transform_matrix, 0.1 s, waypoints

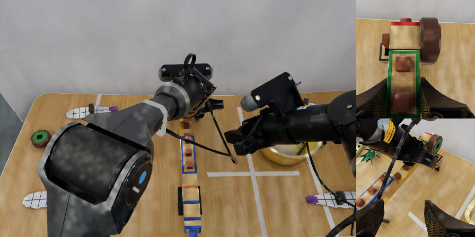R 268 -80 200, 43 55 -72, 64 -74 -18, 50. L 388 27 113, 48 1 -88, 4 -100 1, 31. Camera -51 43 661, 60 0 -80, 0 -100 0
right matrix: 0.634 0.641 0.432 0.268 0.380 -0.745 0.548 -0.080 0.673 -0.184 -0.716 0.200; gripper: 0.050
left matrix: 0.877 0.041 0.479 0.388 0.039 -0.999 0.014 0.027 0.479 0.007 -0.878 0.113; gripper: 0.031

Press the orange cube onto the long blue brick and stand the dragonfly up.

right matrix: 0.633 0.642 0.431 0.267 0.380 -0.744 0.549 -0.080 0.674 -0.184 -0.716 0.200; gripper: 0.051
left matrix: 0.871 0.055 0.488 0.391 0.055 -0.998 0.015 0.025 0.488 0.014 -0.873 0.112; gripper: 0.018
